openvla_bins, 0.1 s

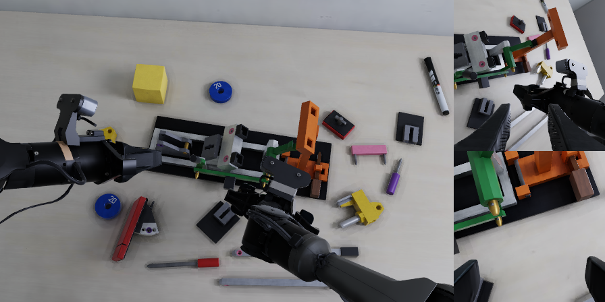R 85 101 898, 14 -4 99, 90 42 -11, 83. L -120 8 731, 79 -5 61, 61 9 -78, 31. Camera 951, 0 -41 -91

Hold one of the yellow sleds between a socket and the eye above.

137 132 127 125 130 136 215 128 128 128 128 128 128 81
